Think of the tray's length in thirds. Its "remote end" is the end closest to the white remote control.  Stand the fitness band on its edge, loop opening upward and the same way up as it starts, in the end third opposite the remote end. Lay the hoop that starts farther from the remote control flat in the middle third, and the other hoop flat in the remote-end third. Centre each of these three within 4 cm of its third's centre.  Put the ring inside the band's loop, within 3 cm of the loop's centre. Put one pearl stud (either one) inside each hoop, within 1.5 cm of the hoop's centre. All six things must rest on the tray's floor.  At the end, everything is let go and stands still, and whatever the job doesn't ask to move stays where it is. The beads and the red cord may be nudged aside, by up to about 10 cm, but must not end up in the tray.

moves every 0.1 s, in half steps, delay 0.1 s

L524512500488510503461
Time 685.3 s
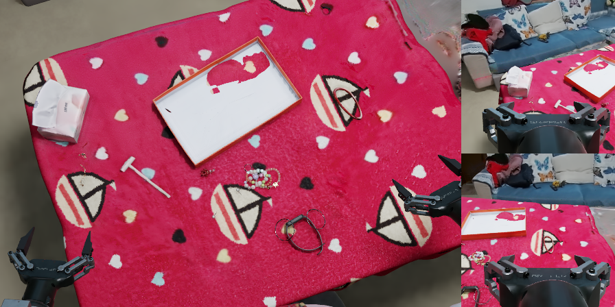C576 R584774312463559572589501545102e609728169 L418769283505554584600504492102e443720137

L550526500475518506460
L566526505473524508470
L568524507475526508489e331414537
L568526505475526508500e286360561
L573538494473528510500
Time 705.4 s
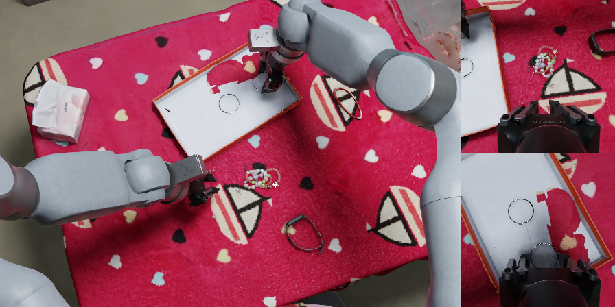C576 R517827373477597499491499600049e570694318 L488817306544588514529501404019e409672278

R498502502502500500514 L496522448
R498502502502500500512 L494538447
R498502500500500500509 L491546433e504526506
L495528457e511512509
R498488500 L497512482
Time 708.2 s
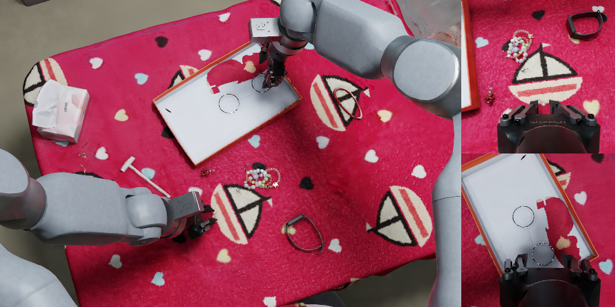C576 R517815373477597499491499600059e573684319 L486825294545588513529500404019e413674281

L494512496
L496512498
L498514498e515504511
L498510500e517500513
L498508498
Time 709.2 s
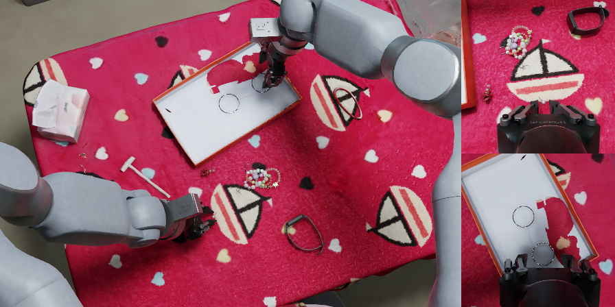C576 R517815373477597499491499600059e573684319 L486827294545588514529500404019e415675283

L500498500
L500500498
L500500498500500498481
L502500498500500498481
L500500496500500500490
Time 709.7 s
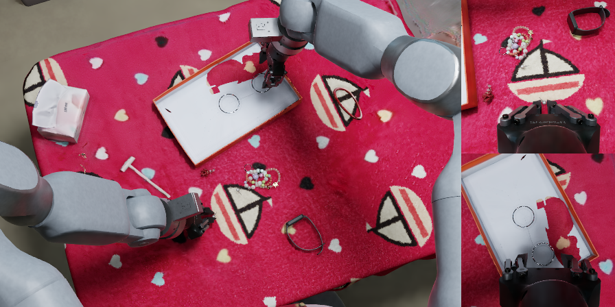C576 R517815373477597499491499600059e573684319 L486827294545588514529500404005e415675283

L498502496500500500495
L498502496500500500495
L498502496498500500495
L498492496
L498480496
L500446498
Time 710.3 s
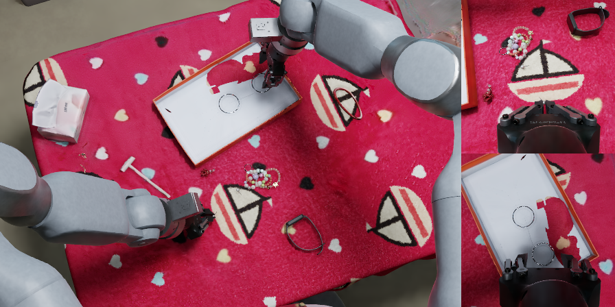C576 R517815373477597499491499600059e573684319 L486825294545588514529500404005e414673282

L502422496
L504446496
L503482492
L501500492
hold
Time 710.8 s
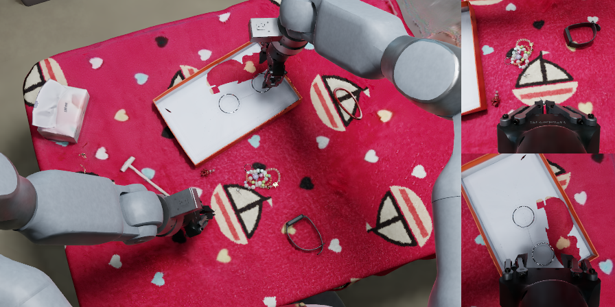C576 R517815373477597499491499600059e573684319 L486816294545588514529500404005e413665280

hold
L504500528
L507500559
L509500585
L505500557
L505500557
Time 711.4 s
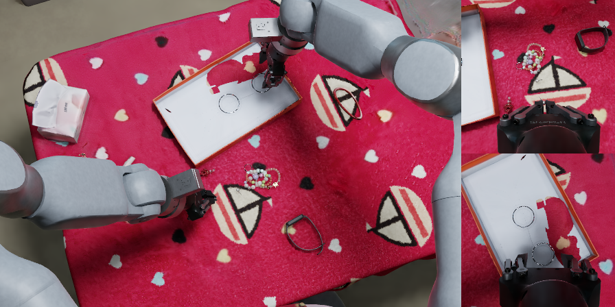C576 R517815373477597499491499600059e573684319 L487816306545588513529499404005e415665282

L509502563
L511500583e513516511
L505502557e504516504
R506502470500496502468 L505500557
R515502441500490506468 L507502563
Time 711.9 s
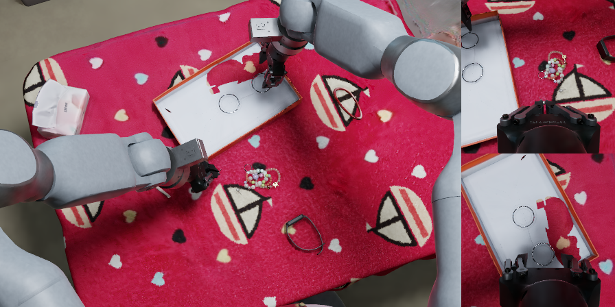C576 R518815372477597500490498600051e575683319 L489816318545588512529499404005e418667284

R518502421496486506476 L509500583
R513502443496490504492 L505500559
R512502445498490504500e539488495 L505500559
R517504437500490506500 L509502565502500502495
R516504421497488508500 L512500581
